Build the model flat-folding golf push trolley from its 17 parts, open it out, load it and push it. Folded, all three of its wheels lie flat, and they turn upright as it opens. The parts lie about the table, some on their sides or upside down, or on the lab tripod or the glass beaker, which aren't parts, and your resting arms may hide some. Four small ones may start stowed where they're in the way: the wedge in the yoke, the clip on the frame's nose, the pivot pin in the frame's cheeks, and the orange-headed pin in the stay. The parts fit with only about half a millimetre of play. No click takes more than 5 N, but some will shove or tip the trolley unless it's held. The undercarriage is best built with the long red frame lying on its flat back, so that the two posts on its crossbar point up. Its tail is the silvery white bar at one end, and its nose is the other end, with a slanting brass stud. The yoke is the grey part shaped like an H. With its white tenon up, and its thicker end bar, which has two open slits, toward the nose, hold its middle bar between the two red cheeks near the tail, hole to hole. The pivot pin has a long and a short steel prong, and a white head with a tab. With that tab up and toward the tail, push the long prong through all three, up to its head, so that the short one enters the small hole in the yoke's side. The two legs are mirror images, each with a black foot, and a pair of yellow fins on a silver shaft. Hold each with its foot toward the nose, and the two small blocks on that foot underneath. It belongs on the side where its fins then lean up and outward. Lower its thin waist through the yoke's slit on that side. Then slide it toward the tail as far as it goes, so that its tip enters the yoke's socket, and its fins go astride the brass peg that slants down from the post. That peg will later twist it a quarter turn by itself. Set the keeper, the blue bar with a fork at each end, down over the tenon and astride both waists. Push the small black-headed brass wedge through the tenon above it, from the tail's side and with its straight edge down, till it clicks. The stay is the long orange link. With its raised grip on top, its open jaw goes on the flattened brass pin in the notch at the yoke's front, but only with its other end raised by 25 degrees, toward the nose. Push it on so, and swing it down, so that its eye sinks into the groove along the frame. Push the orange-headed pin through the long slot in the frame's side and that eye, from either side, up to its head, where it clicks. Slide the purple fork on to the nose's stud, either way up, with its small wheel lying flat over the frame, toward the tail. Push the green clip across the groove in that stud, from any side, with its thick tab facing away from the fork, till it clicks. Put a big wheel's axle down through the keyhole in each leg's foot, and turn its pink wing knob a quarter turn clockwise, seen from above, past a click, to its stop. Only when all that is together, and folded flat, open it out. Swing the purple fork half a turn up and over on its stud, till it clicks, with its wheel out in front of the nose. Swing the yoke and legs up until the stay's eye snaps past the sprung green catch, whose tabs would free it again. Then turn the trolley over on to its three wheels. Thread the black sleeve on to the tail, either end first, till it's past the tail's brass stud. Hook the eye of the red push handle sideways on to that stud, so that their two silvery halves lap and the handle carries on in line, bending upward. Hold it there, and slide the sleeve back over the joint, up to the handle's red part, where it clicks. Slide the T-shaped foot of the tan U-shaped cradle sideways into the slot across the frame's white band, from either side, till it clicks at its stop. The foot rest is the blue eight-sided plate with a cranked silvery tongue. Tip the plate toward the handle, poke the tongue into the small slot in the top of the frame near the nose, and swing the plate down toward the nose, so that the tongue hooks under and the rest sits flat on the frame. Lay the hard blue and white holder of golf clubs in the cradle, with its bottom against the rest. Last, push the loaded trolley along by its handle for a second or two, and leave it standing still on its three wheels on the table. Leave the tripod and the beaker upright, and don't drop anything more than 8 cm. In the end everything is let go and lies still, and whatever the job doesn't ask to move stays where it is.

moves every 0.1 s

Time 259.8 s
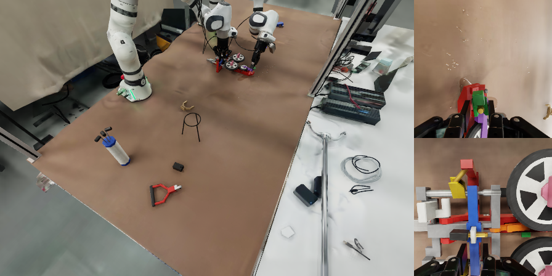C556 R523701552500600499586499450025e436566510 L574703531464571439464429439027e572592663

L501501499
L501502499
L501502499
hold
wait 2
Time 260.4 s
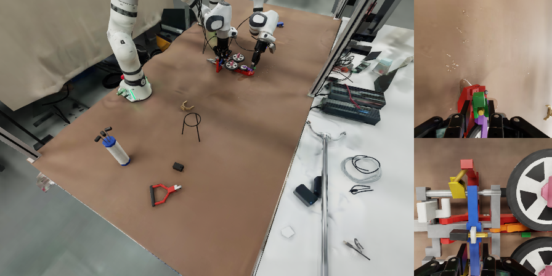C556 R523701552500600499586499450025e436566510 L574703531464571439464429439027e572593663

hold
hold
R500500500500500501474 L500500500500500500473
R500500500500500501474 L500500500500500500474
R500500500500500500478 L500500501500500500476
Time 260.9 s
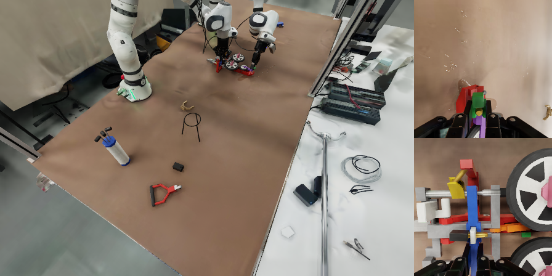C556 R524701552500600499586500450012e436566510 L574703530464571439464429439020e572593663

R500500500501500500487 L500502502500500500480
R500500500501500500487 L500502502500500500481
R500500500500500500487 L500502502500500500481
L500502502
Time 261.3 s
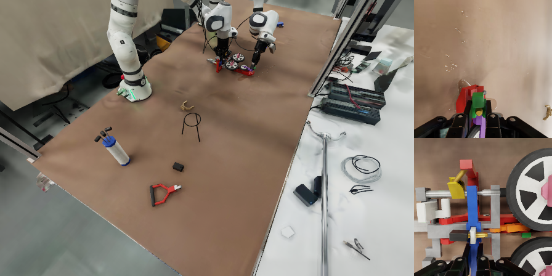C556 R524701552500600500586500449012e436566509 L574703530464571439464429439020e572593663

L500502502
L500502502
L500502501
L500502501
L500502501
L500502501
L500502501
L500502501
L500502501
L500502501
L500501501502497503490
L500501501504493506490
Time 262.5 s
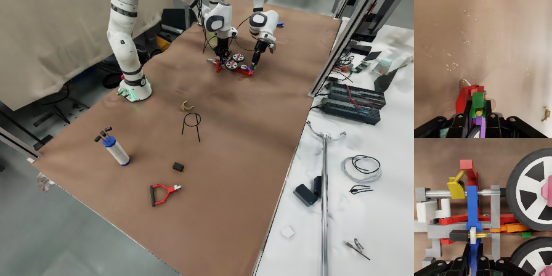C556 R524701552500600499586500450012e436566510 L574703530464571439469429436020e572592663

L500501501508485512490
L500501501511479518490
L500501501512476520490
L500501501513475521490
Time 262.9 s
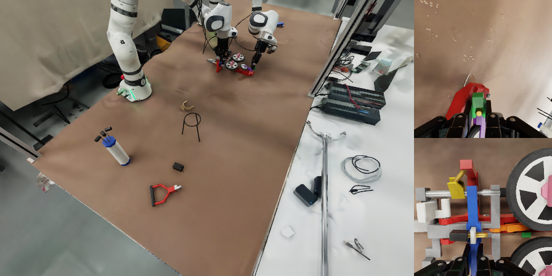C556 R524701552500600499586500450012e436566510 L574703530464570439511438422020e569591661

L500501501513475521490
L500501501513475522490
L500501501513475522490
L500501501513475522490
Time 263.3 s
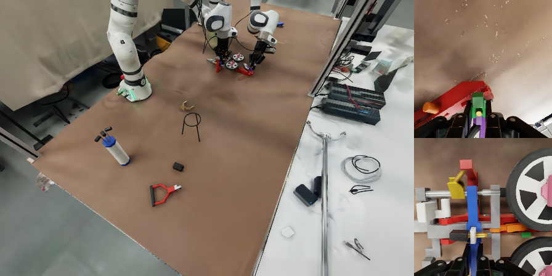C556 R524701552500600499586500450012e436566510 L574703530464570439559466426020e565589659

L500501501513475521490
L500501500513475521490
L500501500514475522490
L500501500513475522490
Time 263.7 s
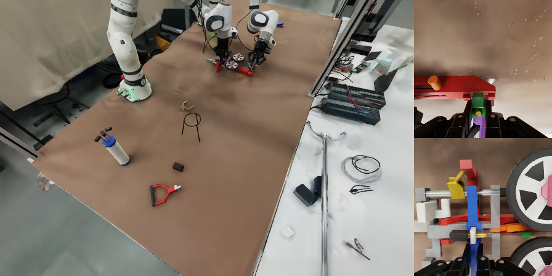C556 R524701552500600499586500449012e436566510 L574703531464571439588504453020e561587656

L500501500513475521490
L500501500513474521490
L500501500513474521490
L500501500513475522490
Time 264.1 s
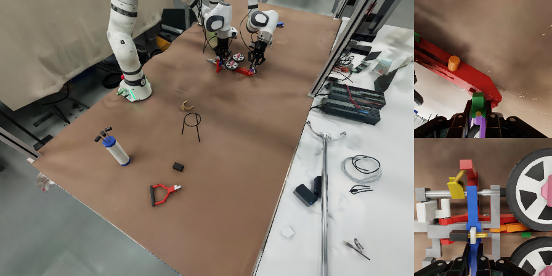C556 R524701552500600499586500449012e436566510 L574703531464570439592537488019e559587655

L500501500513475522490
L500501500513475521490
L500501500513474521490
L500501500513474521490
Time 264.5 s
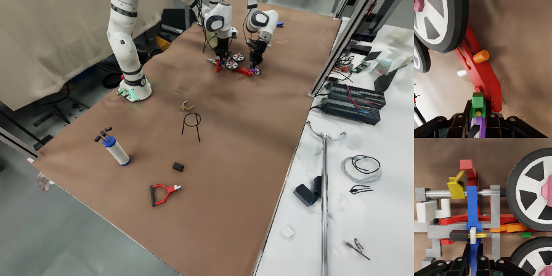C556 R524701552500600499586500449012e436566510 L574703531464570439567565536019e556586654

L500501500512476520490
L501501500512477519490
L501501500508484514490
L501501500505490508490
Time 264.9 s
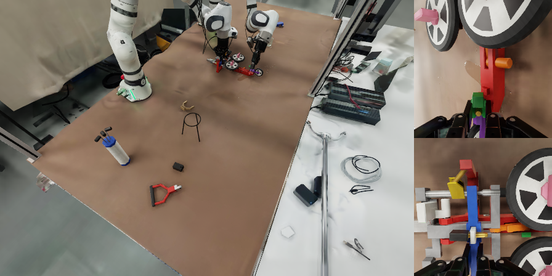C556 R524701552500600499586500449012e436566510 L574703531464570439535571561019e554585653

L500501500502495504490
L500501500
hold
hold
R499499500499500498490
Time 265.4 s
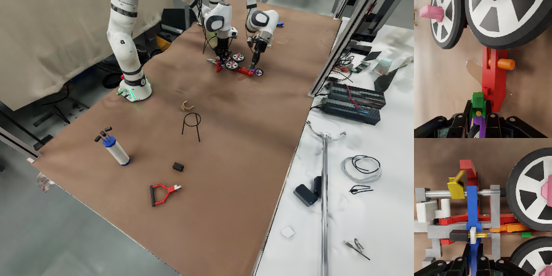C556 R524701552500600499586499449012e436566510 L574703531464570439533571562019e554585653

R499498500498500497490
R499497500496500492490
R499495500494500489490
R498493501493500486490
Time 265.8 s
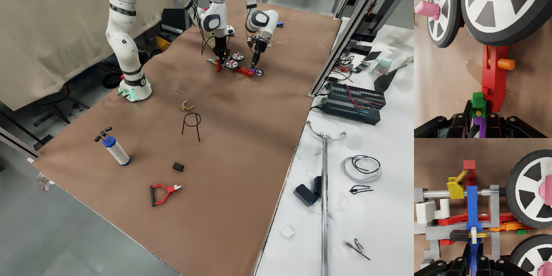C556 R523701552509599493586489450012e433565511 L574703531464570439532571562019e554585653

R498492501493500486490
R498493502492500486490
R497493502492500487490
R497494502493500487490
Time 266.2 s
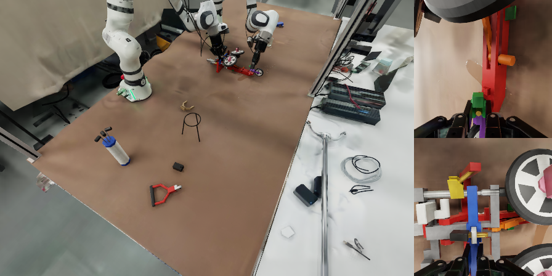C556 R523698552530593481581464453012e426563516 L574703531464570439532571563019e554585653

R497494502493500486490
R497494503493500486490
R496494503493500486490
R497495503493500487490
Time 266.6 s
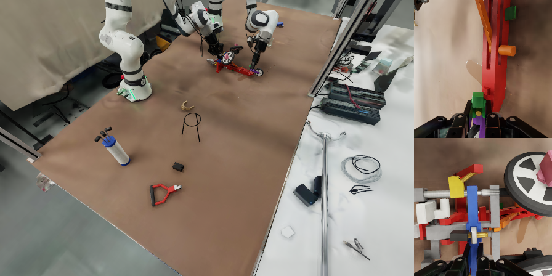C556 R521696552547583471572444458012e421562521 L574703531464570439532571563019e554585653

R496495503493500486490
R496495504493500486490
R496496504492499486490
R496496504492499487490
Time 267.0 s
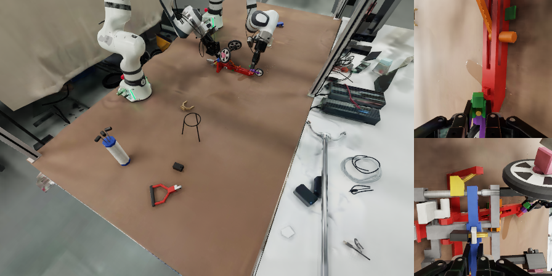C556 R520695553563568462559427466012e416564528 L574703531464570439532571563019e554585653

R496497504493500487490
R496497504493500487490
R496498504493500487490
R496498504493500487490
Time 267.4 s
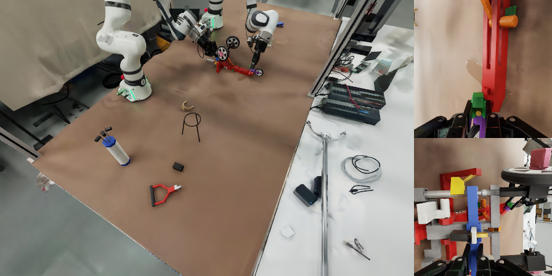C556 R518694554574551455544414474012e412568535 L574703531464570439532571563019e554585653

R496498504493499487490
R496498504493499487490
R495499504492500487490
R495499505492500487490
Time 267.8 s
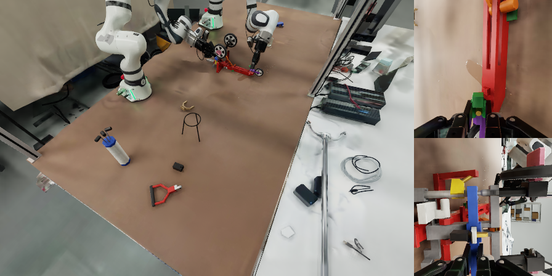C556 R517693555582530451526405485012e408575544 L574703531464570439532571563019e554585653

R496499505493500487490
R497500504496500492490
R498500503497500495490
hold
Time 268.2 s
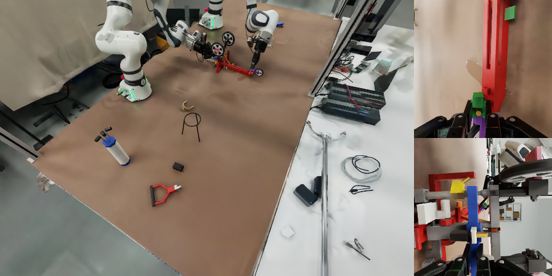C556 R515693556585518450516402491012e406580550 L574703531464570439532571562019e554585653

hold
hold
hold
hold
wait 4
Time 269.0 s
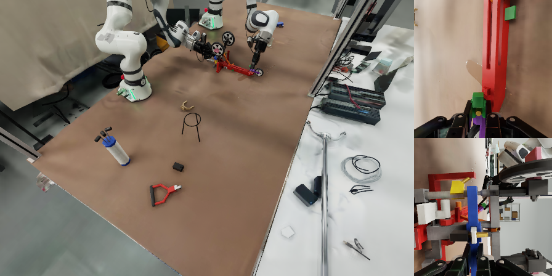C556 R515693556585517450515401492012e405581550 L574703531464570439532571562019e554585653

hold
hold
hold
hold
R500500500500500500514 L500501500500500499514
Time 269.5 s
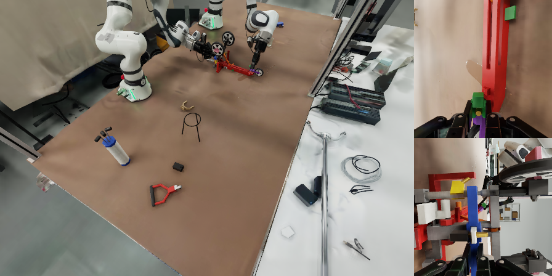C556 R515693556585517450515402492012e405581550 L574703531464570439533571562019e554585653

R500500500500500500510 L500501500500500499511
R500500500500500500510 L500501500500500500511
R500501498 L498499499
R500501497 L499497498
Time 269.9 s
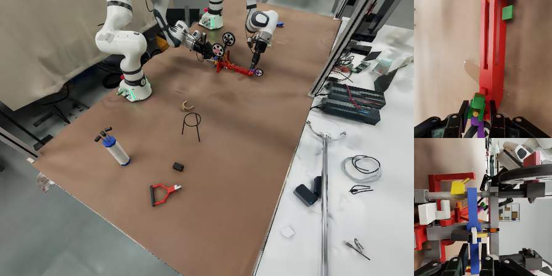C556 R515693557585517450515401492022e405581550 L574704531465571439533571563031e554586652

L499498499
hold
hold
hold
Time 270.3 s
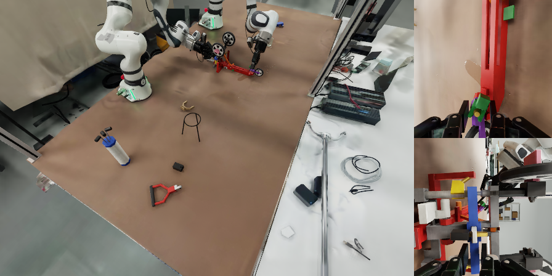C556 R515693556585517450515402492022e405581550 L574703531464570439533571562031e554586653

hold
hold
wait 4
R495499503 L503494505
R490498506 L506488511
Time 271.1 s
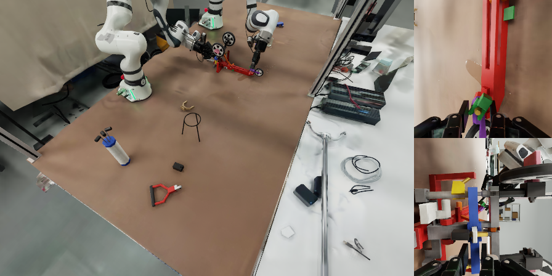C556 R514693557585517450515402491022e405580549 L575702532464570438533571562031e554584654

R495486504502501503500 L511478521498508493500
R504475499503501506500 L514474528495516486500
R518480491503501506500 L510481524493524480500
R524495486502500504500 L505492518492529477500e495488508
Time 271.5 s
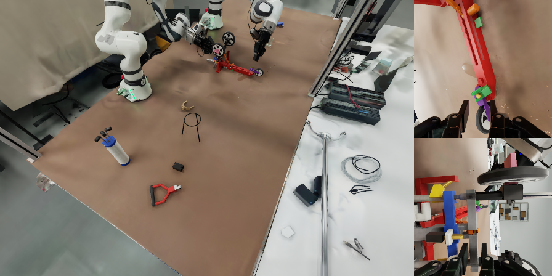C556 R516685557583524450521403487022e406572542 L580693541465573441559566546031e553576660

R515507491 L503499512492531476500
R506504500 L505496513492531476500
R499499503 L507493516492531477500
L506494517492532478500
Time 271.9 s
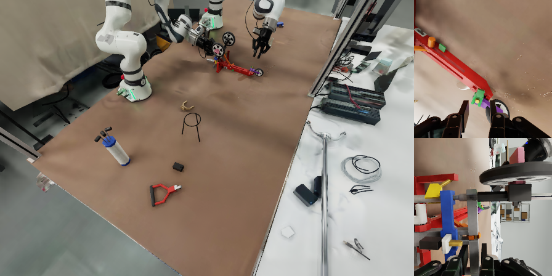C556 R520687555583525451522403487022e408573543 L582691547466579448593537495031e552572663

L505496516492533478500
L505496516492533478500
L506495517492533479500
L507495518493533480500
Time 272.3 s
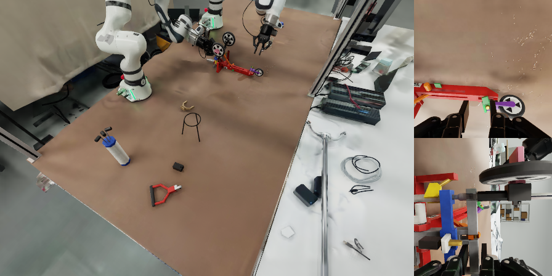C556 R520686554583525451522403487022e408573543 L584689553468583455584503445031e552569667

L507495519494534481500
L507495519494534481500
L507495518494535481500
L507496519494535482500
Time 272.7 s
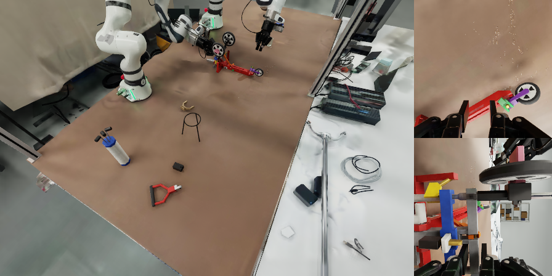C556 R520687554583525451522403487022e408573543 L587686561471588463541476412031e551566671

L508496519495535483500
L509495520495536483500
L509495520496536484500
L508495521496536485500
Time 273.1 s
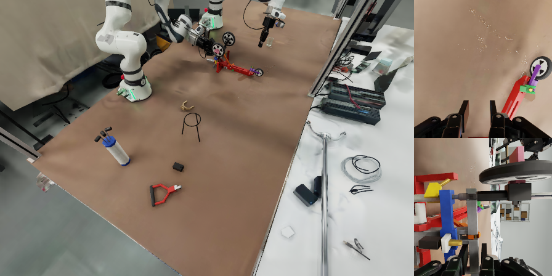C556 R520687554583525451522403487022e408573543 L590684569475592471481466408031e550563675

L510495521496537485500
L510495521497537485500
L509495522498537486500
L509495522498538487500
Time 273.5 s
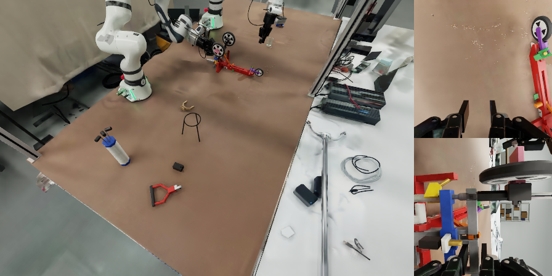C556 R520687554583525451522403487022e408573543 L594682579481596479428472437031e549560679

L511494522499538488500
L511494522500538488500
L511494522500538489500
L511494523500538490500
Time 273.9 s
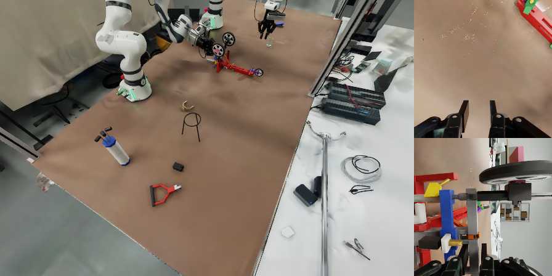C556 R520686554583525451522403487022e408573543 L598680588488598487401486490031e547557684

L512493524501539491500
L511493523502539491500
L511493522503539492500
L512493523503539492500
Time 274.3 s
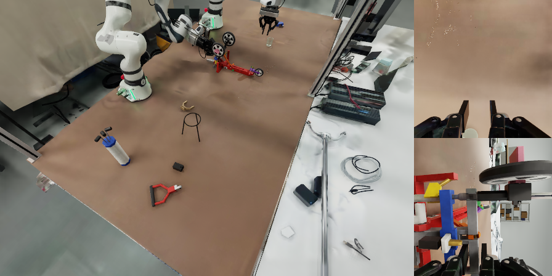C556 R520686554583525451522403487022e408573543 L603677597494600494409497542031e545555687

L511493520503533494500
L509494517503527495500
L505496510503517497500
L504498505502508498500
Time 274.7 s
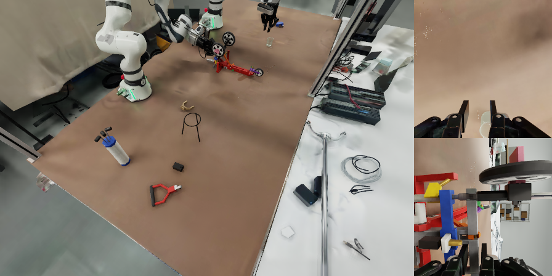C556 R520686554583525451522403487022e408573543 L606675604500600500434500575031e543553690

L502499502501504499500
L502499500
hold
hold
hold
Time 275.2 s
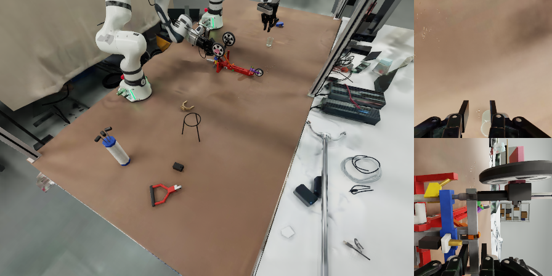C556 R520686554583525451522403487022e408573543 L606675604500600500436500577031e543553690

R500500500500500500478
R500500500500500500478
R500500500500500500481
R500500500500500500487
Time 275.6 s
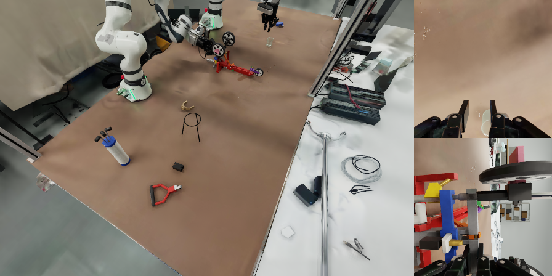C556 R520687554583525450522403487013e408573542 L607675604500600500436500577031e543553690

R500500500500500500487
R500500500500500500487
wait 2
R500493500
R500487500
R500470500501500503490
R501456500503500505490
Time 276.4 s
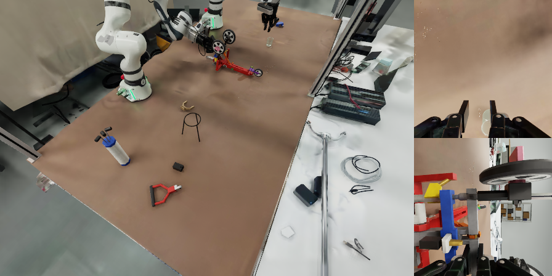C556 R520680555582529451525404486013e408568536 L607675604500600500436500577031e543553690

R501448499507500511490
R501450498509500515490
R502452499508498520490
R502452501506496523490
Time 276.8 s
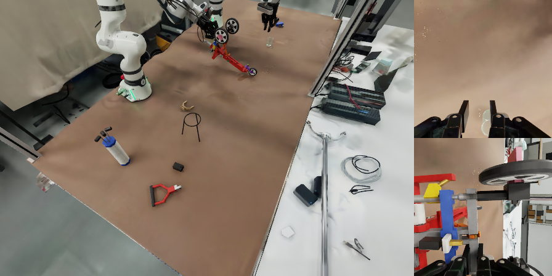C556 R520660555572555457549416476013e407554513 L607675604500600500436500577031e543553690

R502454503502491525490
R503456504498488525490
R503463504496485522490
R503467505494482521490
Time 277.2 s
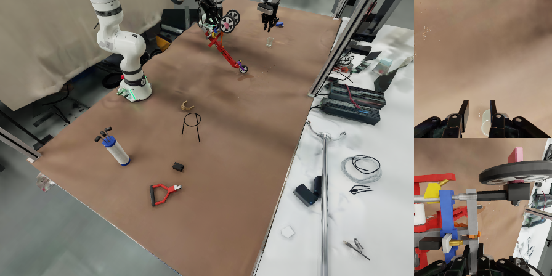C556 R521644556555576467579439492013e405550498 L607675604500600500436500577031e543553690

R504472503493480518490
R505476503492479516490
R505482503491478513490
R504487503490477512490
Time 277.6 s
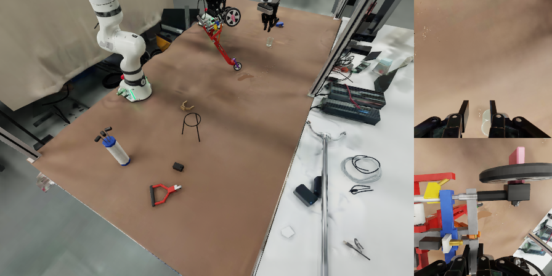C556 R521637556547584473588458522013e405549496 L607675604500600500436500577031e543553690

R505490503489476510490
R507492503488476508490
R507494503488476506490
R506494503488477506490
